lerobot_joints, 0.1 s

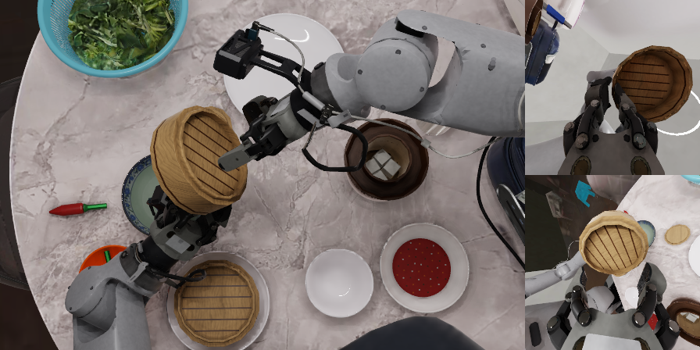R joints 6 -36 3 -103 36 11 48, 442 -56 335, 17 76 -63, 48 -62 -62, 96. L joints 70 -82 -71 -69 -48 21 -68, 415 -12 232, 22 -92 33, 66 39 65, 5. Camera 225 19 1153, 20 -10 -98, -46 -89 0
{"right_j1.pos": 5.8, "right_j2.pos": -35.6, "right_j3.pos": 3.1, "right_j4.pos": -103.1, "right_j5.pos": 36.1, "right_j6.pos": 10.9, "right_j7.pos": 48.3, "right_grip.pos": 79, "left_j1.pos": 70.1, "left_j2.pos": -82.2, "left_j3.pos": -70.9, "left_j4.pos": -69.2, "left_j5.pos": -48.2, "left_j6.pos": 20.9, "left_j7.pos": -67.8, "left_grip.pos": 4}

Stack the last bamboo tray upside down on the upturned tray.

{"right_j1.pos": 4.4, "right_j2.pos": -37.6, "right_j3.pos": 2.6, "right_j4.pos": -102.5, "right_j5.pos": 35.1, "right_j6.pos": 10.8, "right_j7.pos": 45.8, "right_grip.pos": 78, "left_j1.pos": 70.1, "left_j2.pos": -82.2, "left_j3.pos": -70.9, "left_j4.pos": -69.2, "left_j5.pos": -48.2, "left_j6.pos": 20.9, "left_j7.pos": -67.8, "left_grip.pos": 0}
